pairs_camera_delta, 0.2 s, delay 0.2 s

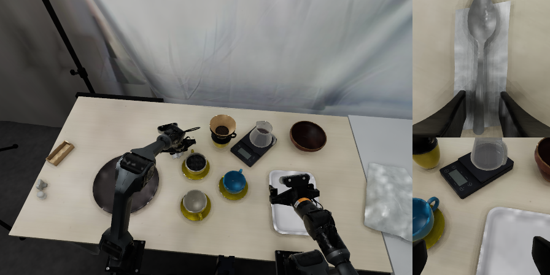R 280 174 886, -12 -24 96, 99 -12 9, 99. L -134 58 1167, -12 30 95, 95 -25 20, 31. Camera 1023, 2 -56 -83

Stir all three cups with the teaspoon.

R: grip=+1 | L: position x=-2 y=+2 z=+4 rotation rx=+0.3 ry=+0.1 rz=-0.5 grip=-1
